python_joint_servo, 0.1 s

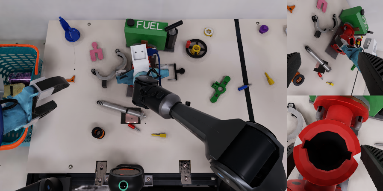R joints 46 114 -75 -46 34 73, 399 -5 48, 60 6 -80, 14 -99 4, 93. L joints 21 55 -41 -49 61 3, 256 216 206, 60 -48 -64, 34 -58 74, 92. Camera 106 -15 709, 28 1 -96, 0 -100 -1
right.servo_j([0.797, 1.996, -1.302, -0.802, 0.594, 1.269])
right.gripper.move(0.093)
left.servo_j([0.370, 0.966, -0.723, -0.862, 1.072, 0.046])
left.gripper.move(0.092)

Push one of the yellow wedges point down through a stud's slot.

right.servo_j([0.821, 1.925, -1.285, -0.755, 0.646, 1.229])
right.gripper.move(0.094)
left.gripper.move(0.094)
